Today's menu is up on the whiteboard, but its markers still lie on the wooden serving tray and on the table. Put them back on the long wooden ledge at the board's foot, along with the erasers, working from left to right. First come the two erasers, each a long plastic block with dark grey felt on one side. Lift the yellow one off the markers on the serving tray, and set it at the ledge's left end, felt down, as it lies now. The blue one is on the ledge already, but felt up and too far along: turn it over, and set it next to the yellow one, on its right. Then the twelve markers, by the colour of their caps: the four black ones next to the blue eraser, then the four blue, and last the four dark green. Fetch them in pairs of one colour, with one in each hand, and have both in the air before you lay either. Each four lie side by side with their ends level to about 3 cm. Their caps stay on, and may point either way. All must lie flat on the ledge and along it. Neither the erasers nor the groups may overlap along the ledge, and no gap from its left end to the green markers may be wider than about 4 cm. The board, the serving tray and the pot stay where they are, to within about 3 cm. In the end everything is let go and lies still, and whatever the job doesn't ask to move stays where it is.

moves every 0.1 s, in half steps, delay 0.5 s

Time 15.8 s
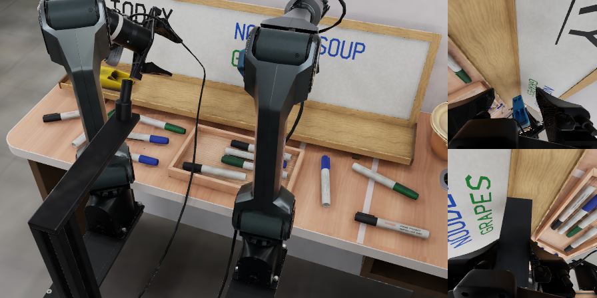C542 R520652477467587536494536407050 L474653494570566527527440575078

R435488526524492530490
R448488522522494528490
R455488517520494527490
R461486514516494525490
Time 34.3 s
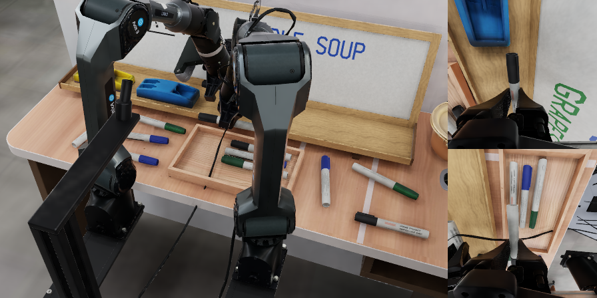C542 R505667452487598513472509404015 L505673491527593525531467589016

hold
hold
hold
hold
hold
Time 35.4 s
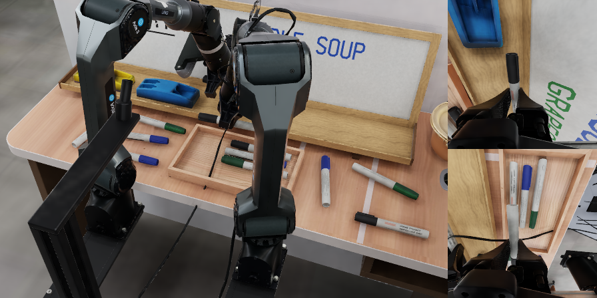C542 R505667452487598513472509404015 L506672493527592528532464588016

L513520508
L512508504
L508502501503500496514
L508500501503500496507
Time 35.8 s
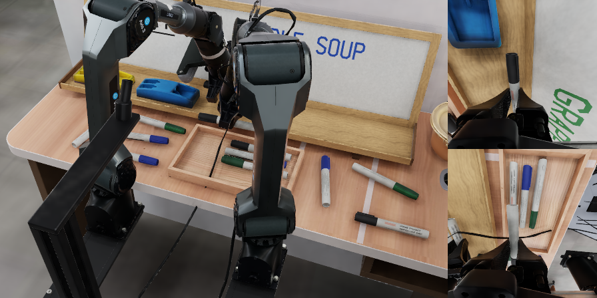C542 R505667452487598513472509404015 L506677494526593527532466589016

L508500501
L505504495
L499494492
L495484491
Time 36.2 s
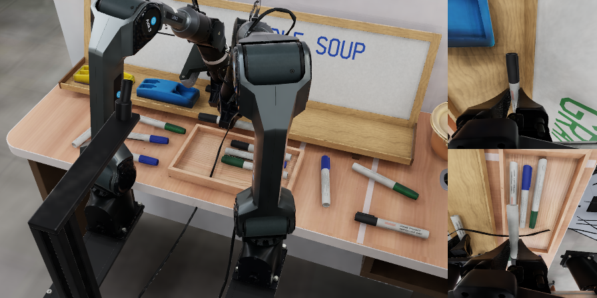C542 R505667452487598513472509404015 L507681495525593527532466588016

L488468486500510502500
L481456481501520506500
L471460479503532509500
L464464484504538511500
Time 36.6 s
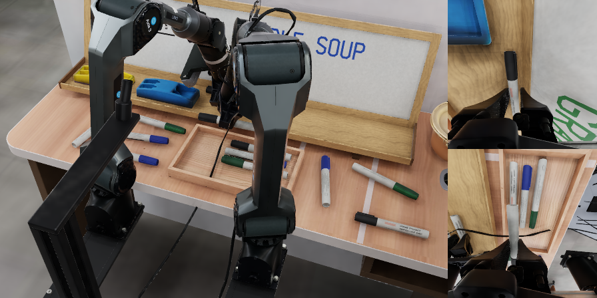C542 R505667452487598513472509404015 L508680496526592528531464588023

L459472488506542511500
L455478487506544513500
L454484485506544513500
L452488482506544513500
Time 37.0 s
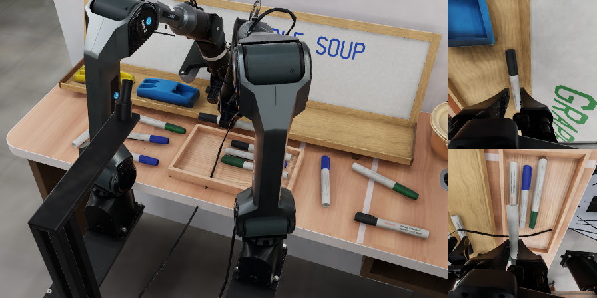C542 R505667452487598513472509404015 L507676493527593526538464585023

R500502510 L452490482504544513500
R501502522 L452492484504544513500
R501502547502502498490 L452492484504546513500
R502508565503502496490 L452494484506546511500
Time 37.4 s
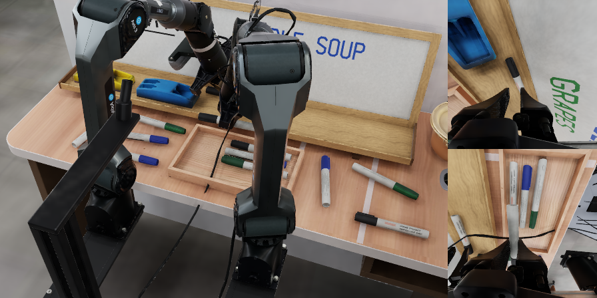C542 R505667452487598513472509404015 L502672492528593524560464572023

R504510576505504497490 L452494482506546511500
R503510582505504497490 L452496482506544513500
R505510584505504497490 L454496485504544513500
R505512586507506497490 L454496485504544513500
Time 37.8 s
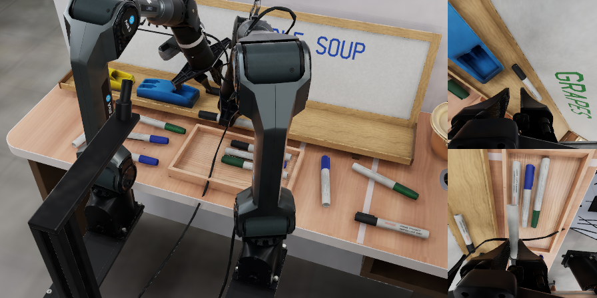C542 R505667454487598514472510404015 L495670491527594520578467553023

R505516584507506497490 L456496485506546513500
R505518586506506499490 L457494487506546513500
R503526583506506499490 L461496488506546513500
R502534579507504497490 L463498488506546515500
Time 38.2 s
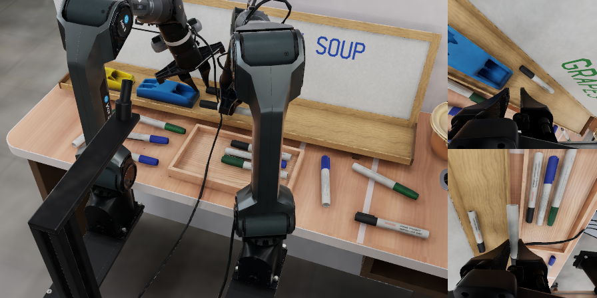C542 R506667466488598516472512405015 L488669489526595517591470529023

R501544557505504497490 L467496491506546515500
R498550538 L469494491506544513500
R494548525 L473492494508544513500
R493542519 L474490496508544513500
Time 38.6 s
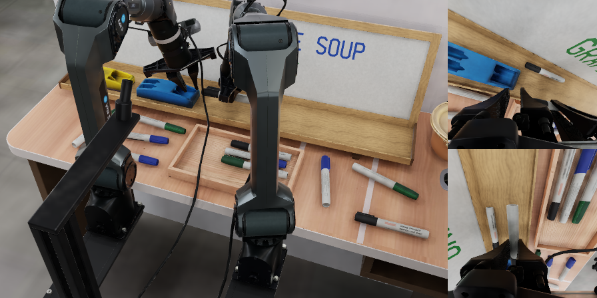C542 R506669477490598518471514405015 L483669488525596514596474507023

R494530513 L480490499507530509500
R495520507 L486490502503516507500
R495514503502502500514 L489490502502504502500
R496514501500502500507 L492490501
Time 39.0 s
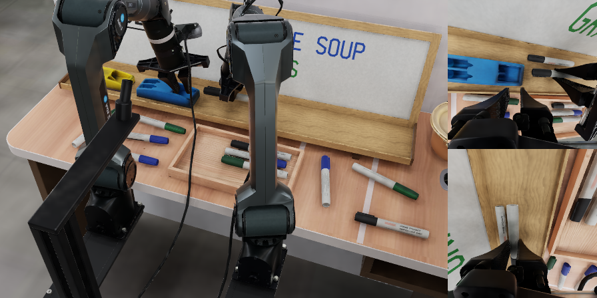C542 R507676487492598520470516406015 L478670486521597510596482478023

R496512501 L492492501
R496510499 L492492501
R498496498 L494494501
R501480494 L496496501
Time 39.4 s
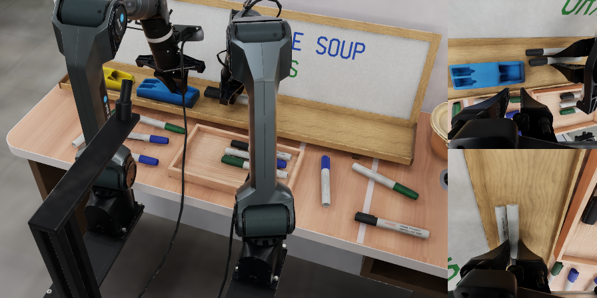C542 R507679489492597521469518407016 L476669486519598510591486462023

R516462476 L511498492502512502500
R529444460 L525500482503522505500
R533442455 L530500478501524504500
R545458444496498499500 L541504470501534506500
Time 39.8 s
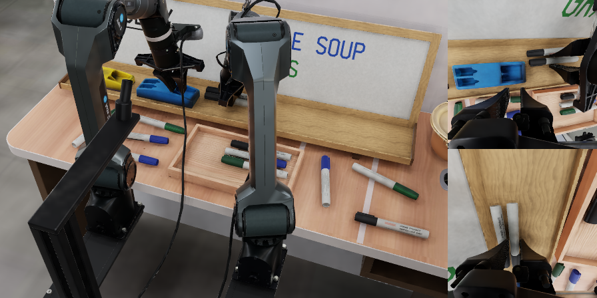C542 R506680489492597521468518407022 L476669486519598510592486462023

R552472437494498499500 L547506461501540506500
R556484430494498501500 L554506456501546508500
R556488430494498501500 L556508452501548508500
R556490430 L556510450499548508500
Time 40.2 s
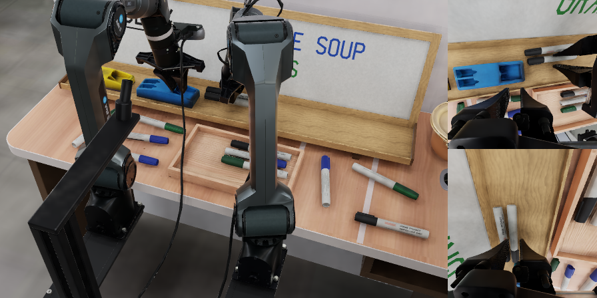C542 R508675486492597523468519407022 L477668485518598510589488457023

R555492432496500501500 L556510450501548508500
R555494432 L554510450501548508500
R553494431496500501500 L554510452500548510500
R553494431495498503505 L554508454500548510500
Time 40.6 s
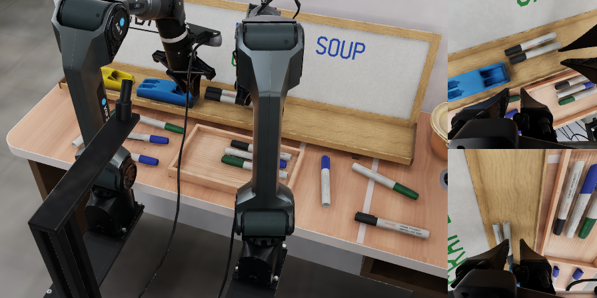C542 R517671477493598521468517407022 L485667481517598509578492438023

R553494431495498503505 L556508456500548510500
R553494431495498503505 L556510456500548510500
R551496431 L557510456500548510500
R549496431 L557510456501548508500
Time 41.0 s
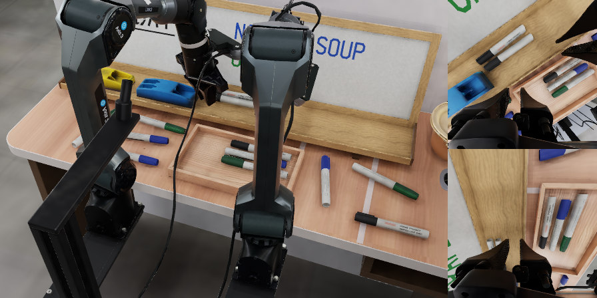C542 R527671466494598519468516407022 L495668474515599506559496419023

R549496431496498501500 L555510458501548508500
R549494431 L553510458500546510500
R551494431 L553510460500546510500
R551496431496498501505 L548510463500548510500
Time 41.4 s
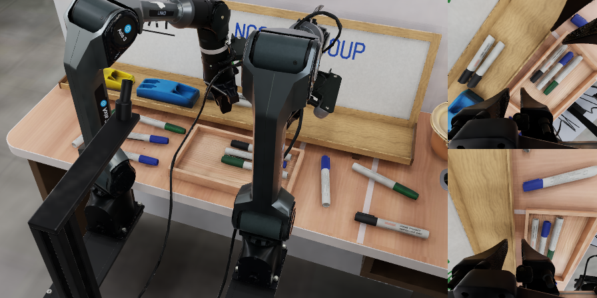C542 R537670456493598517468514406027 L504668467512599504535500406023

R551496431496496501505 L544510464500548510500
R549496431 L535510469502548511500
R550496429496496501500 L529510472502548511500
R552498429 L519510481501538508500
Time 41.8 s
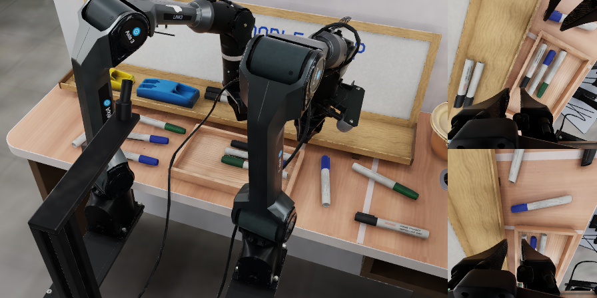C542 R546670445493599515467512406028 L513668461509600503509502400023

R552498427 L512510486499528508500
R551498431496496501500 L508510489499520506500
R551498431496496501500 L506508491499514506500
R553498433496496501500 L504508490499508504500
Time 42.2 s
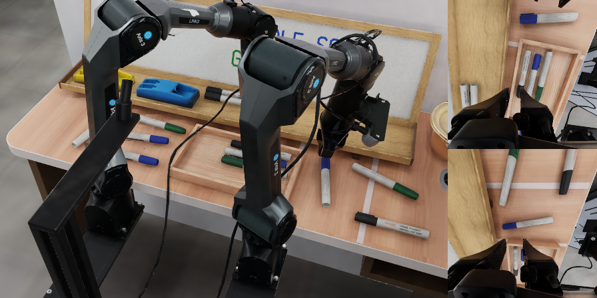C542 R556670434493599514467511406033 L520668456506600503482504402023

R555496434496496501500 L503508492
R555496434496496501500 L503510492
R552496437 L501510494
R545498444496498501500 L501510494
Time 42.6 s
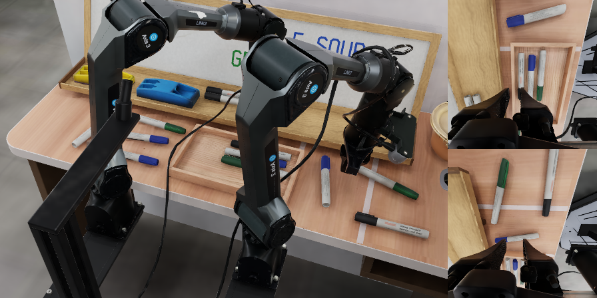C542 R564671425493599513467510406033 L522668454504600503468504405022

R535498455 L501508494
R528498464 L501506496
R523496469 L500504498
R520496475497496504500
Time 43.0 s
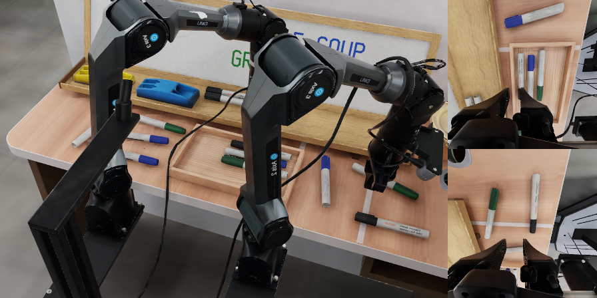C542 R573671414493599512467509406033 L523668454503600503465504406022

R516496478
R511496483
R508496485
R511496483498498502500
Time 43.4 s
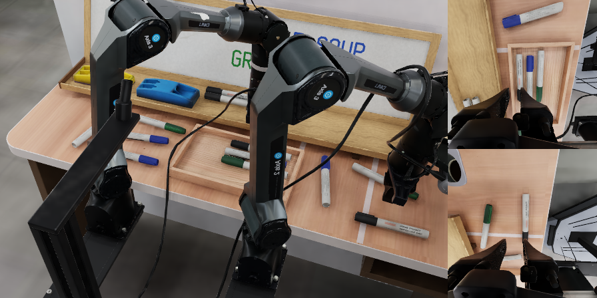C542 R580671406494599510466507406033 L523669453502600502464503407022

R511496483
R511496483
R506496487
R504496490
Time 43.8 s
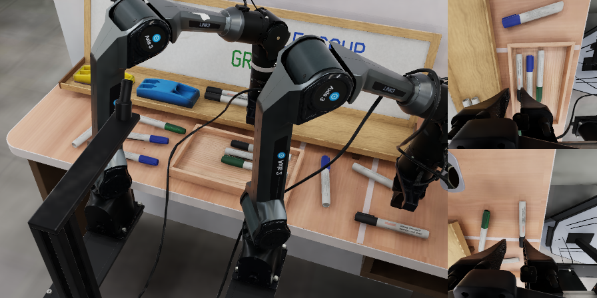C542 R583671403493599509467506406033 L523670453502600502464503407022

R501494494
R501494496
R501496496
R501496496
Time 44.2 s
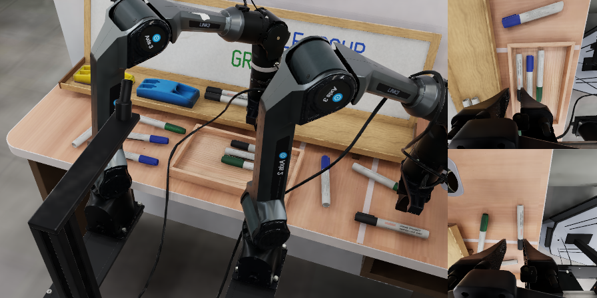C542 R585671401493599509467506406033 L523670453502600502464503407022

R499496496
hold
hold
hold
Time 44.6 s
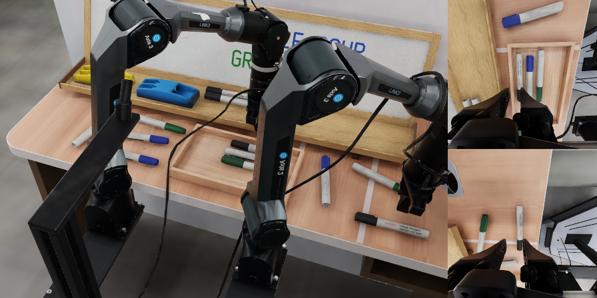C542 R585671401493599508468506406033 L523670453502600502464503407022

hold
R498512500498500502505 L498512498
R496524499497500504505 L497522493
R492550499498500510500 L495546491498500502500
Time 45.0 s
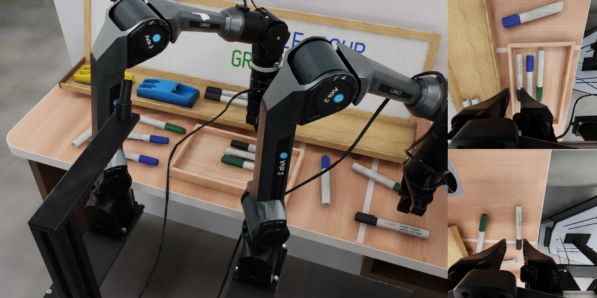C542 R585671400492599508468505405033 L523670453502600502464503407022

R488572500498500514500 L499566494498500502500
R486578502498500510500 L503570496
R487572504499500506500 L504564499
R491558505 L506548499
R495548507 L508538501
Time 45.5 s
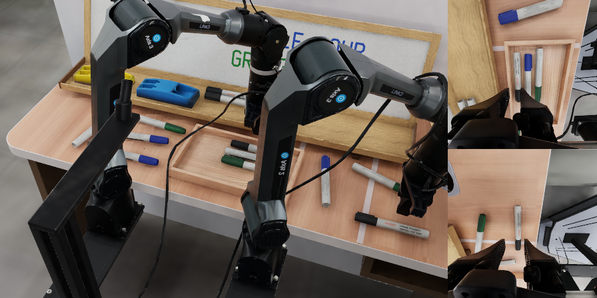C542 R585672400490599507468504405037 L522672452500600501464502407022

R497530508502500498490 L506524499
R497518506502500498490 L504514499
R497510506502500500494 L504504501
R495508505
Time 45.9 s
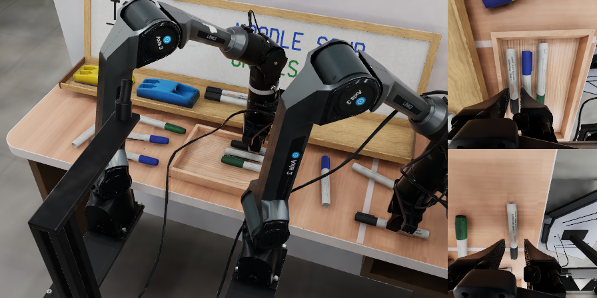C542 R583683399483598506468500405037 L521682451498600500464500407022

R495508505 L504502501
R495508505 L504502501
R497506506502502500473 L504504501500498500478
R497506506500502500473 L502504500500498500478
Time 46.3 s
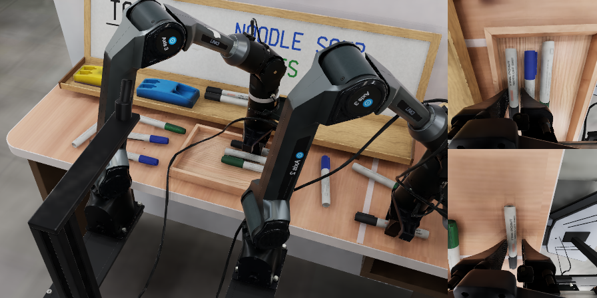C542 R583688399484599505469500405028 L521687452499600501463500407022

R498504502500500500485 L500502498500500500485
R498504500500500500485 L500502498500500500486
R496492499500500500485 L500496498500500500486
R498480500 L500488498
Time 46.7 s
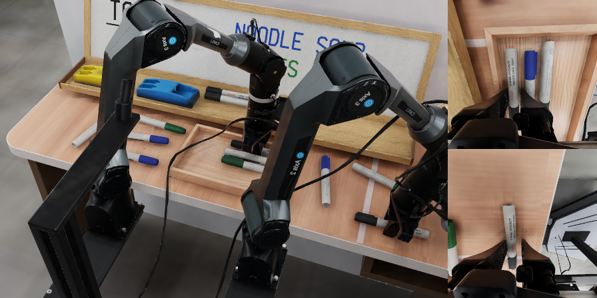C542 R582688399483598505469500405027 L521687452499600501463500407022

R493454503 L500470500
R495430507 L500452500
R483418520 L499434508
R473420530 L494424515
R459434544501502496490 L485430530502500498490
R453446551 L477438543
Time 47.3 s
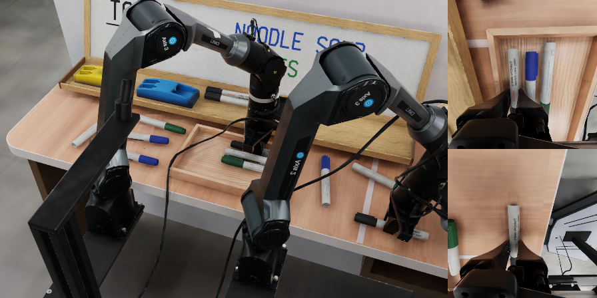C542 R582688400483598506468501405015 L522687452500600501464501407015

R447460556 L471450554503498496490
R440470557 L471458558
R438478557 L468464560
R438480557 L468468560
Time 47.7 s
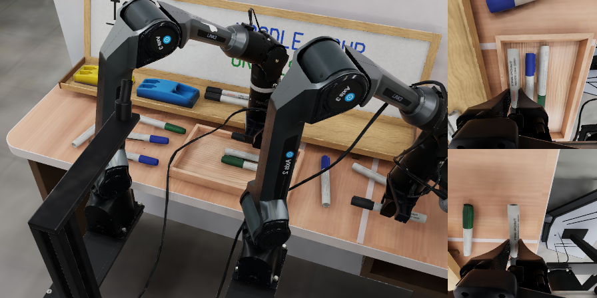C542 R579678403484598506470501405015 L522680452499600501464501407015

R438482557 L468474560502500498490
R440480557 L468480560
R440482559 L468484560502500498490
R440482559 L466486559
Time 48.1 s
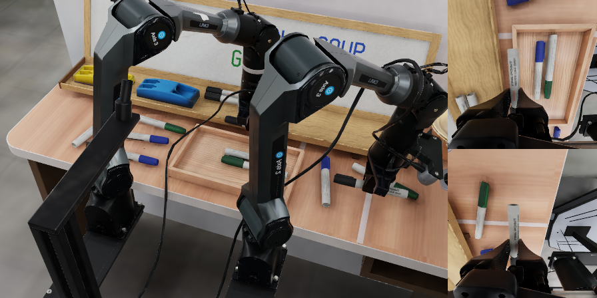C542 R571673413486599506470501405015 L518675461500600501465501406015

R445482556 L469486554
R454484549504506499490 L475486545
R465484541504504499490 L480488535502500498490
R474484534504504499490 L483488528
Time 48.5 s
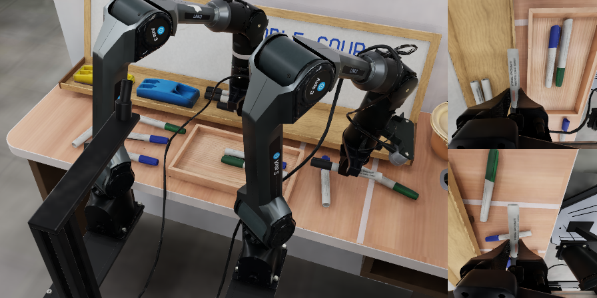C542 R562671422485599505470501405015 L514673469501600502466503406015

R479484529505504497490 L486486524
R485484528505504497490 L488486522
R490484527505504497490 L491486519
R497482522505504497490 L494486515
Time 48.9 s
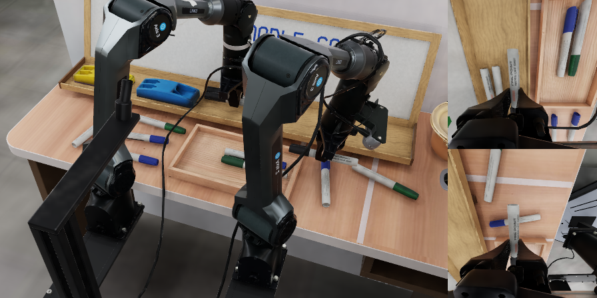C542 R551670431484599504470499405015 L509673478502600503466504406015

R497484520505504497490 L494486513
R497486520505502497490 L492486515
R495486521505502497490 L490486515
R495486521505502497490 L490488515
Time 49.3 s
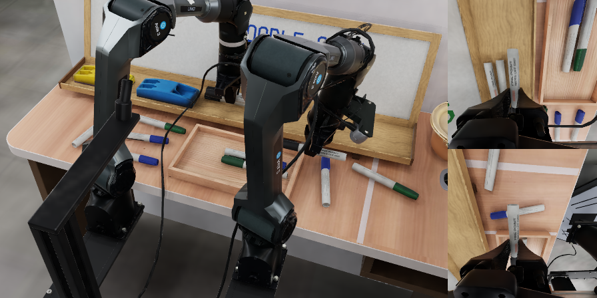C542 R546670434484599503470498405015 L507673482502600504466504406015

R497488518504504499490 L493486509
R502488514 L493486505
R504488511 L495486503
R505488509 L495486503
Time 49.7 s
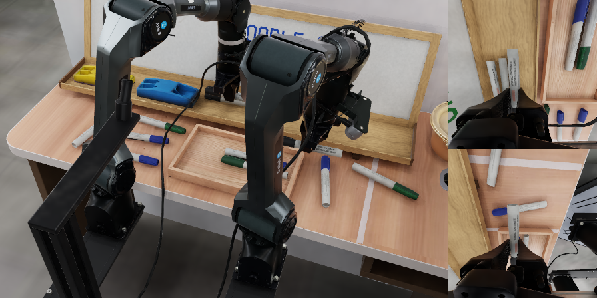C542 R545669436484599504470499405015 L507673483502600504466505406015

R505490509 L495486503
R505490509 L495486503
R505492507 L495490503
R503494505 L498492502
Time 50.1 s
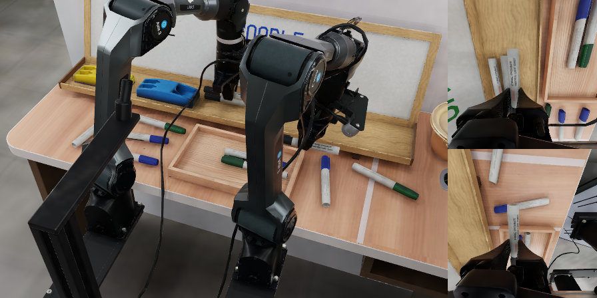C542 R544669438485599504469499405015 L506673484502600504466505406015

R502496502 L500494500
L502494500
L500496500
hold
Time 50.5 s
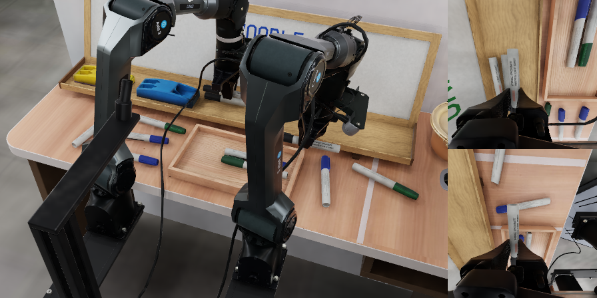C542 R544668438485599505469500405015 L506672485502600504466504406015

hold
hold
hold
hold
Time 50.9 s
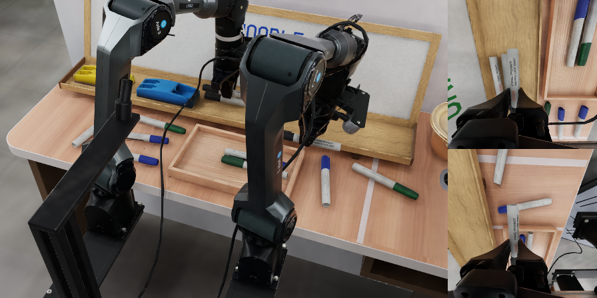C542 R544668439486599506468501405015 L505671485502600504466504406015

L500512498
L500524498498500502490
L498542498495500503490
L499558496493500505490
L499562496493500505490
L500556498
L500538498
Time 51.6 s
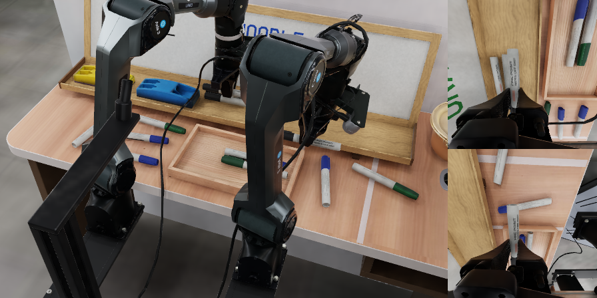C542 R544668439486599506468501405015 L505671485502600504466504406015

L500526498
L500518498500500500514
L500516498498500502507
R493500507 L500514498
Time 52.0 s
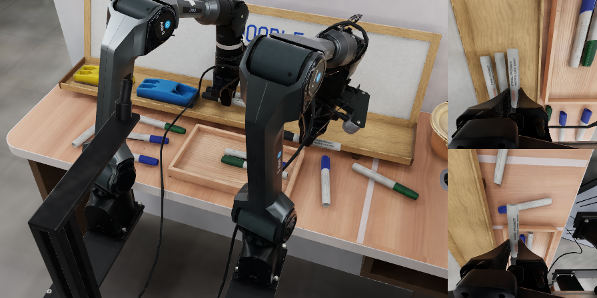C542 R544668439486599506468501405015 L505677484500600501466501406015

R484500514 L500512498
R467502531 L500498498
R453504543 L500482500
R445506552 L493460495
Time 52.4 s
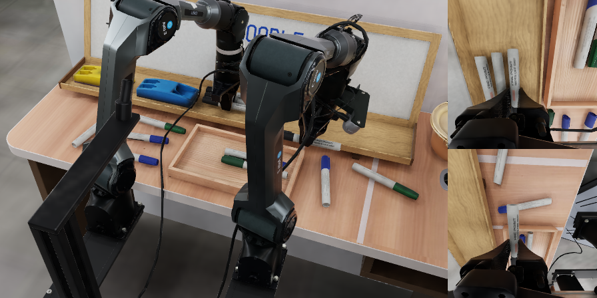C542 R544668439486599506468501405015 L505680484500600501466501406020

R443508556 L485440492502498498500
R441508555 L463440478
R441508555 L446452469
R441508555 L432474457
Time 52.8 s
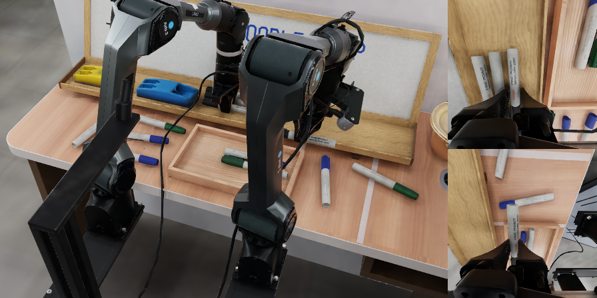C542 R541667442486599506469502405015 L505681484500600500466500406022

R441508555 L427488452
R441510553496502501490 L428494454498502502505
R441510553 L430498457500502500505
R441510553 L432500459500502500506
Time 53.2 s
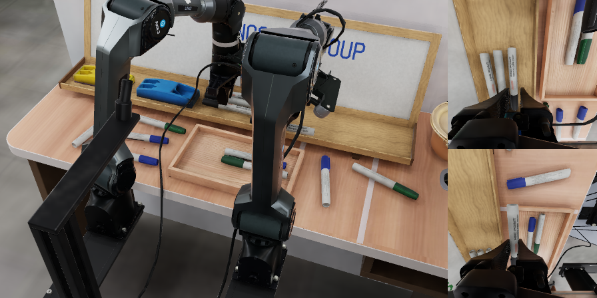C542 R531668451486599506469502405015 L502674483501600502467502406022

R441512551 L432500459
R441514551 L432500459
R444518550 L432500459
R446528546 L432500459502500498506
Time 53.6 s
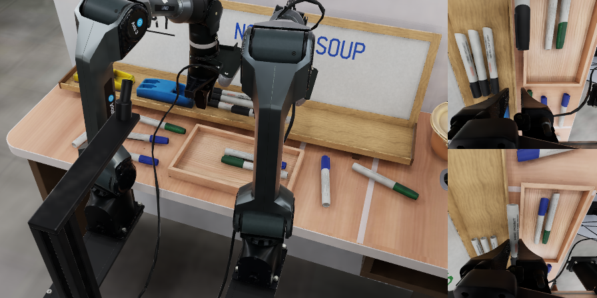C542 R522668461486599506469502405015 L490671475500600500467500406025

R449536543 L432500457502500498506
R463546529 L430502457502502500505
R479554517496500499490 L432502457
R491550507 L432502457
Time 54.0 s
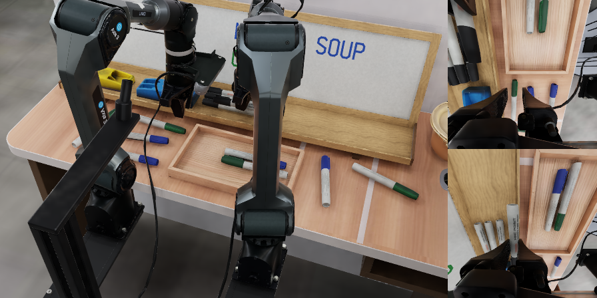C542 R512669471486599506468502405015 L478671467500600499467499406029

R496546501 L432502459
R497534495 L439502462
R497524493 L448502468
R499516492496500499514 L460502471
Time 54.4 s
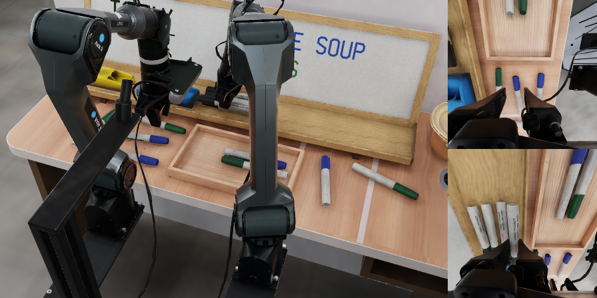C542 R503674477486599505469500405015 L466671460500600500467500405036

R499514492496500499507 L466502474
R499514492 L479502480
R499514492 L490500486
R502502490 L498500489
